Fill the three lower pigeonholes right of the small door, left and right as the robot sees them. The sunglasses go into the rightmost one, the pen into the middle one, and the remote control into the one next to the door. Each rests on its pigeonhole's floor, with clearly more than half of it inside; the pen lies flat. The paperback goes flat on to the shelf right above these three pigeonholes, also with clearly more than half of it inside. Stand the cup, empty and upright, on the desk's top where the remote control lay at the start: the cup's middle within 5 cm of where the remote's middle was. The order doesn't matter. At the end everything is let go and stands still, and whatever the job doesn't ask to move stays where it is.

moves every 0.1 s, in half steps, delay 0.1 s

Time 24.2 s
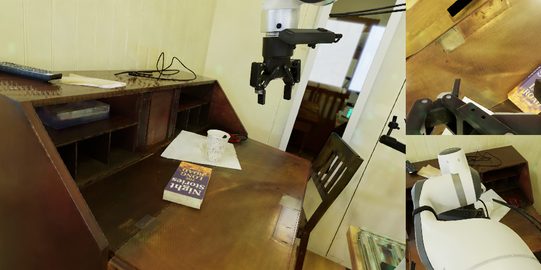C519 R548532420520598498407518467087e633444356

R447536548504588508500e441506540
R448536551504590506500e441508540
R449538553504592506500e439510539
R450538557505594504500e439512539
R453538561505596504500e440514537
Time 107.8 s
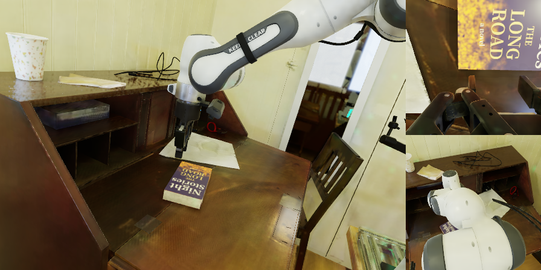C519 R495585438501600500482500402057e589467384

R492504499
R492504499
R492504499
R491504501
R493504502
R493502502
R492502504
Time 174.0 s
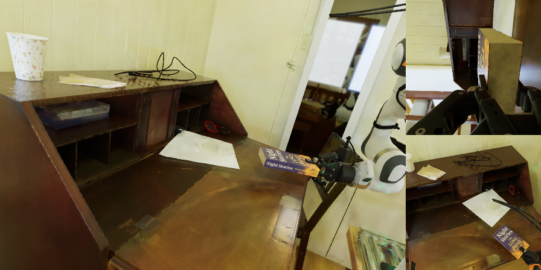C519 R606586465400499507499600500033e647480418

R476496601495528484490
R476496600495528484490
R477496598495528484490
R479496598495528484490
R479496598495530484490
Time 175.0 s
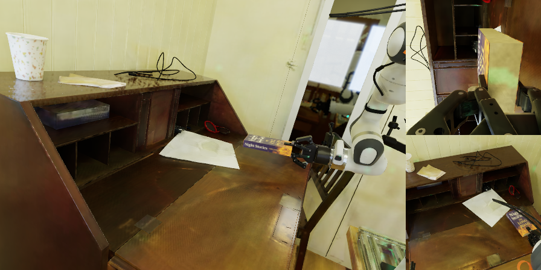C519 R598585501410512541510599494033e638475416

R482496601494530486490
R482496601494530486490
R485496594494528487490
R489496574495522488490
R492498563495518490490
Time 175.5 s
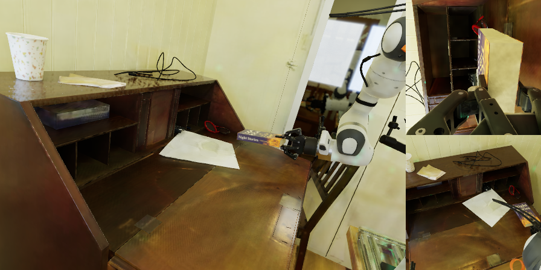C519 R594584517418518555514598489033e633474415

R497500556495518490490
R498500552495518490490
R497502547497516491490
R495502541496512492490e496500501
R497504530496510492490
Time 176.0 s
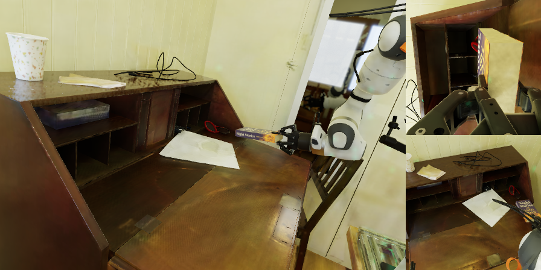C519 R593584524423521561516598487033e631474415

R499504529498508493490
R503504530498510493490
R506504533498510493490
R506504533498512493490
R503506530497510495490
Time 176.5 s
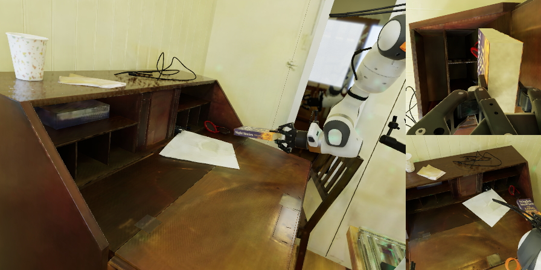C519 R592583527425522563516598486033e630474415

R503508524497508495490
R502510520497506495490
R503510518497506495490
R503510516497504495490
R503510516497504495490
R503510516497504495490
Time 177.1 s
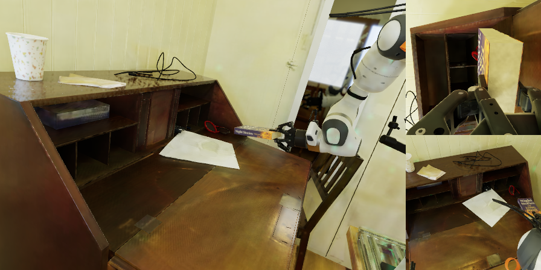C519 R592583529427522564516598485033e630474415

R502508513497504495490
R499506508
R499504504
hold
hold
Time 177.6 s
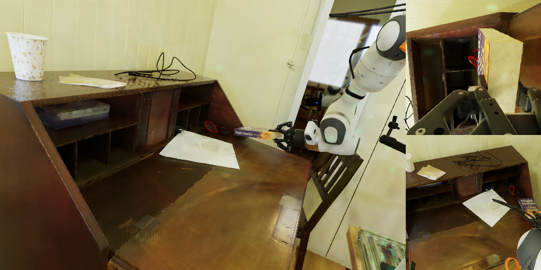C519 R592584531428524565518597484033e629475416

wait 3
R483510507
R465522518
R448530525
R438536530
R437534532
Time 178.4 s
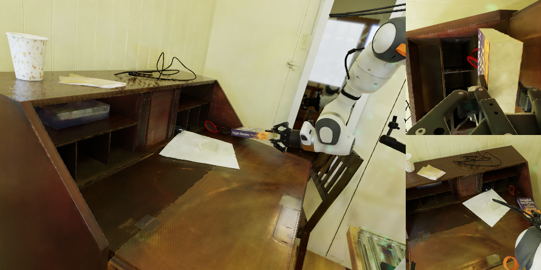C519 R585588533428525565518597483033e627478418

R443530534
R449522536
R453516535
R455510534
R457508530
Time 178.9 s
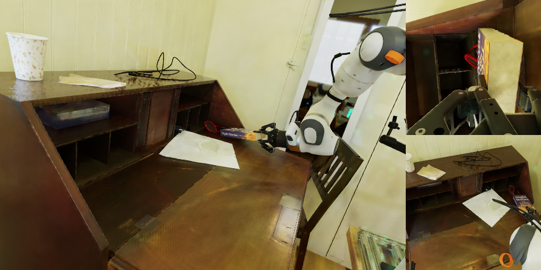C519 R575590538428524565518597483034e623483421

R455506528
R455506528
R453506527
R453506527
R459506524
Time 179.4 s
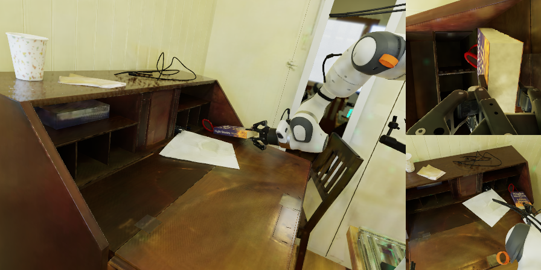C519 R567591542428525565518597483034e619487422

R463506524
R468506521
R472504521
R479498519
R485492514
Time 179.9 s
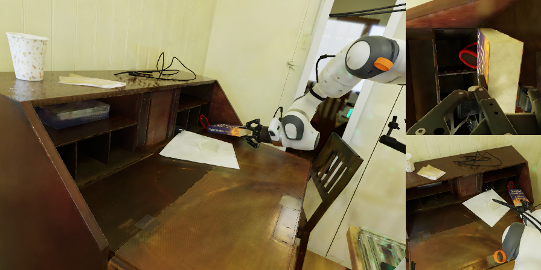C519 R560591545428525565518597483034e617490423

R490486511
R493482510
R491480510
R489478509
R484480510
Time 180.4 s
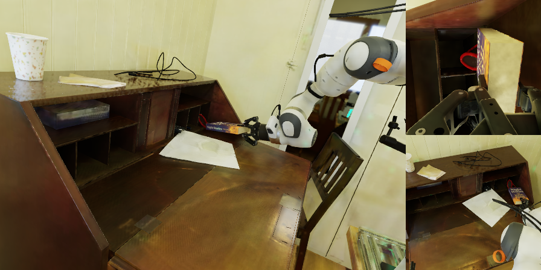C519 R558588547428524565518597483034e616490423

R484480510
R482486511
R481490515
R480498517
R481506519
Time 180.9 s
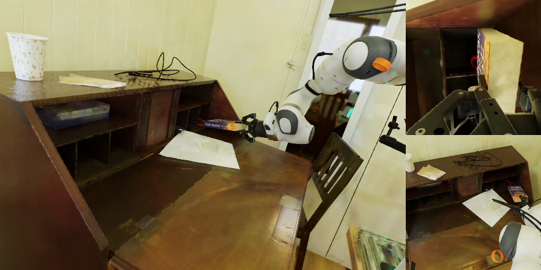C519 R555586548428524565518597483034e614491423

R481514521
R483520522
R476516524
R471512526
R466506529
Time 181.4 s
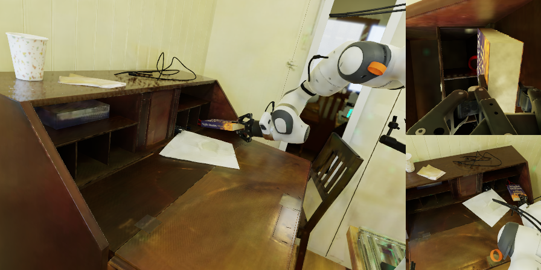C519 R551588551428524565518597483034e612494424

R461504530
R464504528
R466504529
R478504522
R488504517
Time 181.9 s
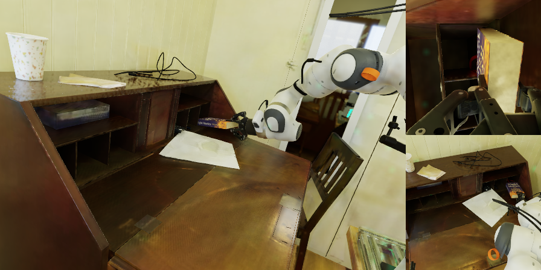C519 R544588554428525565518597483034e610498425

R498486512
R506466508
R518452497
R530442486
R550442470
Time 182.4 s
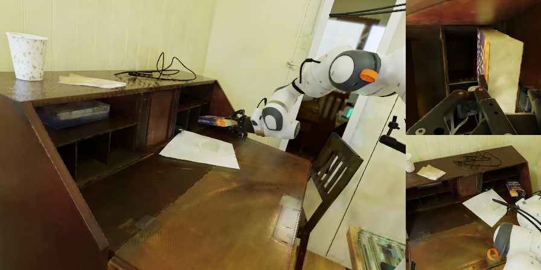C519 R544584556429523566517597484034e610497424

R568448452
R567446435504492501490e554404469
R559440420507484504490e557404466
R539428412513476511490
R520418404518468516490
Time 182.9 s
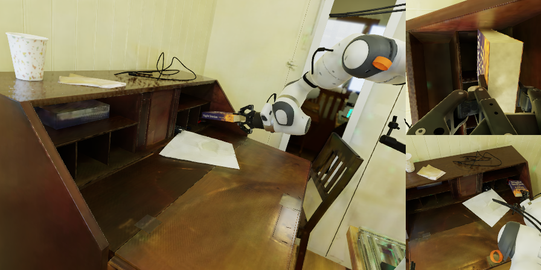C519 R553576551427521565514598485034e615488422

R503416411519466519490
R494418420519468519490
R494434435518474516490
R494446448515478511490
R497464457511484506490
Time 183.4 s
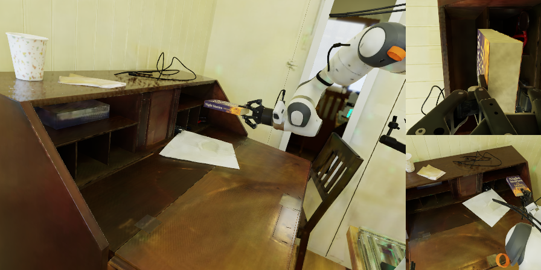C519 R553563543416506554503600495034e621482419

R499476464508488502490
R500482466506490500490
R502484469506492500490
R503484470506492500490
R505484472506492500490
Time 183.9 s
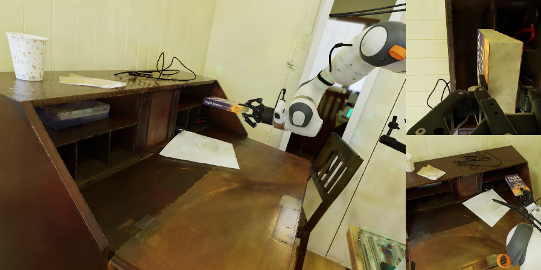C519 R552562541415504552503600496034e622481419

R505486477506494500490
R506490483
R503494490
R499500496
hold
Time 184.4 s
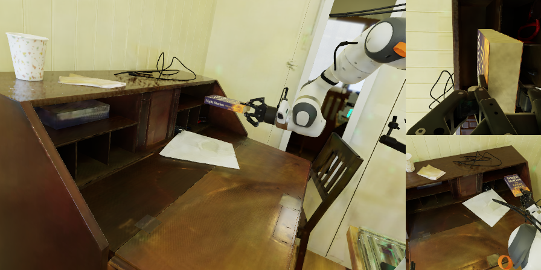C519 R553560538414503551503600499034e623479418

R497502503
R499502504
R499502504
R499502504
R499502504
R499502504
R499502504
R499502504
R478504516
R457506528
R434508542
R417512555
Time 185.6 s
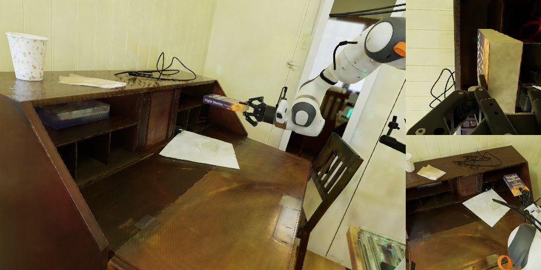C519 R550559539413502549503600500033e622480418

R410518564
R410518570495506503490
R413520575495508503490
R414520577494508504490
R417520576494508504490
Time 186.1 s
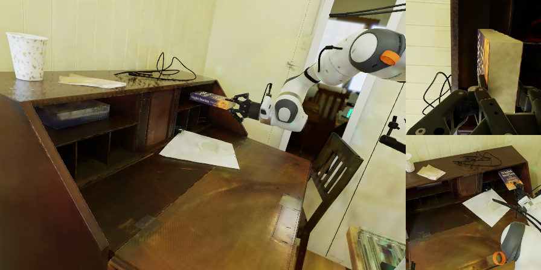C519 R532561547413503549504600501033e614490422

R419518577494508504490
R427518571495508503490
R432518566495506503490
R437518564495506503490
R441520561495506503490
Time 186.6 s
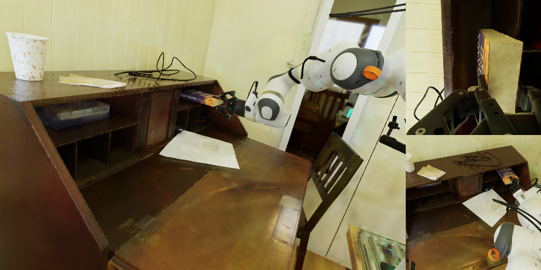C519 R520562554413502550503600500033e608502425

R444524556
R447526548
R461530538
R472532529
R484526522
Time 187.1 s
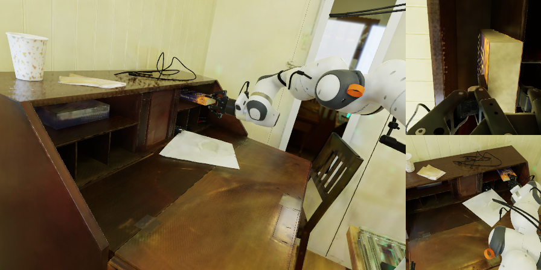C519 R513564560414502551502600499033e604515427

R490518518
R493512515499502497521
R494508511497502497521
R493506508497502497521
R492510506497502497514
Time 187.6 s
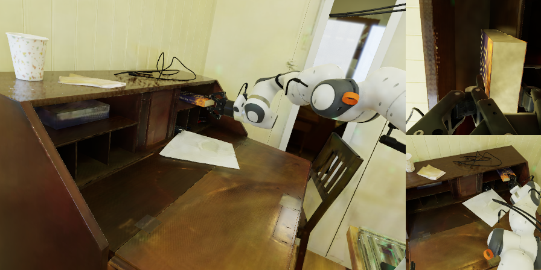C519 R512565562414501551501600500051e603520427

R492514504497502497506
R495516503
R499514502
R502512501
R504508501
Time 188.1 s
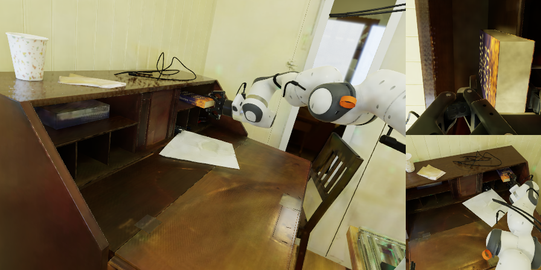C519 R511566562414502551502600499054e602522427

R504502501
hold
hold
R519498487
R536500478
R558496464
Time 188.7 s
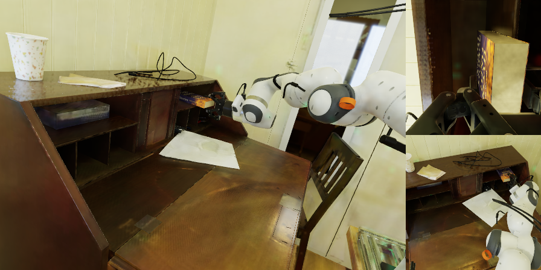C519 R513568562414504552503600498054e603521427

R570486453
R575468442
R575458432
R573452425e563350480
R569450417e561356473
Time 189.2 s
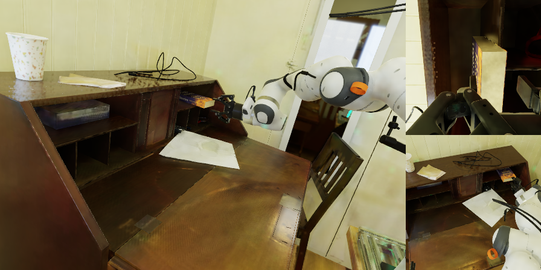C519 R526567559415505552504600497054e609508427

R567448415
R562452413
R547460420
R537464426
R528468431
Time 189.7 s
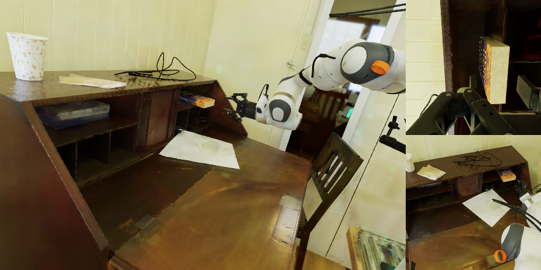C519 R537562553415505552503600497054e616494425

R525470436
R523470442505498504500
R519472447505498504500
R513474454505498504500
R510474455505498504500
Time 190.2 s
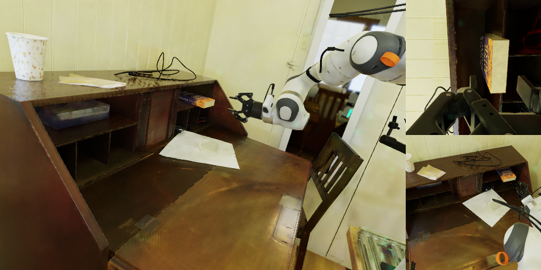C519 R542560549415505552504600496054e619488422

R510474457505498504500
R512474456507498504500
R513474458507498504500
R510476461508498502500
R505476464508498502500
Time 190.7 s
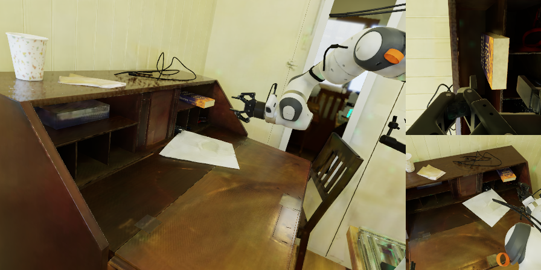C519 R544559547415505552504600496054e620485421

R501478465508498502500
R499478464507496504500
R498480466505496504500
R502488469
R502498475
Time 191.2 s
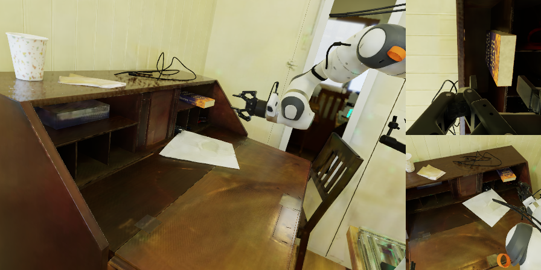C519 R544555545414503551502600499054e621483420

R502508482
R502512488
R501512496
R501506503
R500502506
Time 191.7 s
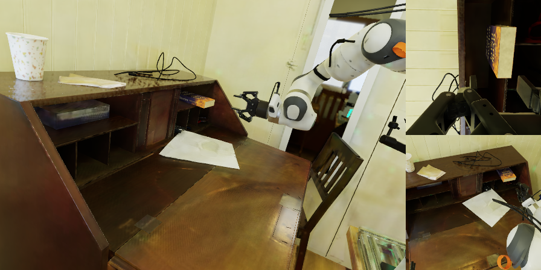C519 R544557542414503550503600498054e622481419

R499498508
R499498508
R498498508
R498500508
R498500508
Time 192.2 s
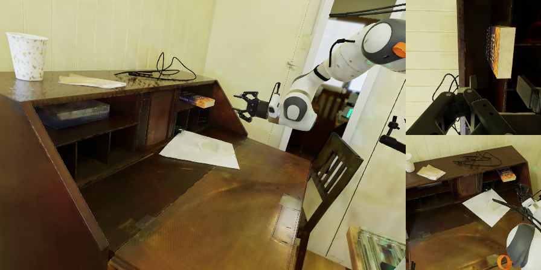C519 R544556542414503551502600498054e622481419

R498500506
R498502506
R499504504
R499504504
R497506503
R497506503
R497506503
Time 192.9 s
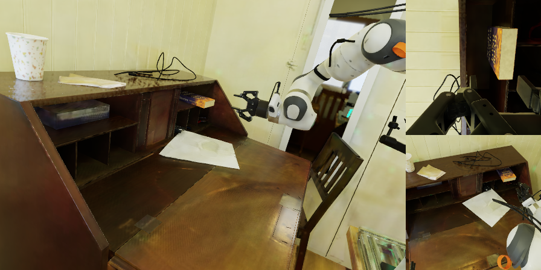C519 R544556542414503551502600498054e622481419

R497504501
hold
hold
hold
hold
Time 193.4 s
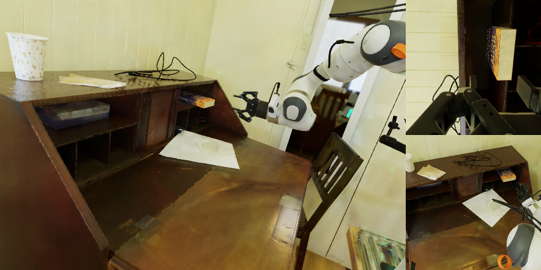C519 R544557543414503551502600498054e622482419

hold
hold
hold
hold
hold
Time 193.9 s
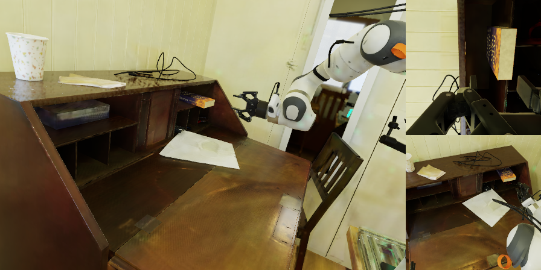C519 R544557543414503551502600498054e621482419

done
